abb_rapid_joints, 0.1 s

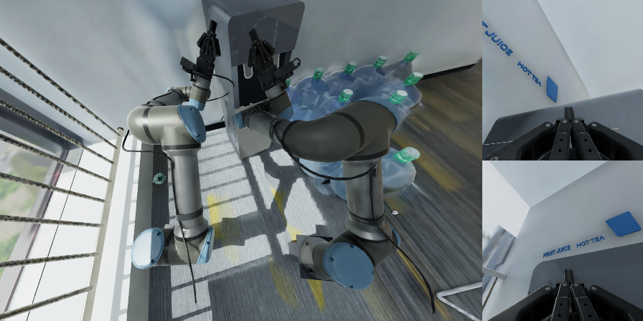R joints -57 -134 -75 79 101 12, 662 2 854, 43 48 77, 74 -67 0, 0. L joints -84 -142 -60 86 66 -42, 734 152 858, 41 -37 83, -67 -75 0, 0. Camera 53 -8 1061, 48 7 -87, 7 -100 -4
T_ROB_R: MoveAbsJ [-57.5,-134.5,-74.9,79.2,101.2,11.7], vmax, fine, tool0;
T_ROB_R: g_MoveTo 0.0;
T_ROB_L: MoveAbsJ [-83.8,-142.1,-60.0,86.3,65.6,-42.0], vmax, fine, tool0;
T_ROB_L: g_MoveTo 0.4;

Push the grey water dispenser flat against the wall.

T_ROB_R: MoveAbsJ [-57.7,-134.8,-74.3,79.4,101.3,11.9], vmax, fine, tool0;
T_ROB_L: MoveAbsJ [-84.3,-142.5,-59.2,85.8,65.7,-41.7], vmax, fine, tool0;
T_ROB_L: g_MoveTo 0.1;
